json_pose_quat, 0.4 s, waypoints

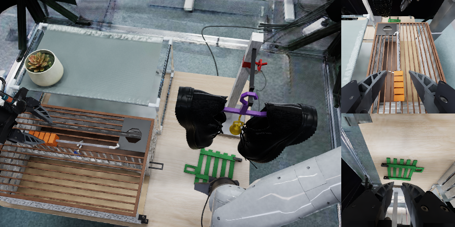R 309 -81 122, 49 -3 -87, 2 100 -2, 21. L 335 412 241, -1 -53 -85, -100 1 0, 52. Camera 86 33 928, 45 7 -89, 15 -99 0
{"right": {"position": [0.309, -0.081, 0.122], "rotation": [0.256, 0.009, 0.967, -0.012], "gripper": 0.021}, "left": {"position": [0.335, 0.412, 0.241], "rotation": [0.198, 0.675, -0.684, 0.192], "gripper": 0.052}}

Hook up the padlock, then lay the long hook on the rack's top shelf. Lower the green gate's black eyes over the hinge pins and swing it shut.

{"right": {"position": [0.318, -0.071, 0.060], "rotation": [0.257, 0.041, 0.965, -0.011]}, "left": {"position": [0.332, 0.436, 0.226], "rotation": [0.191, 0.684, -0.676, 0.197], "gripper": 0.050}}
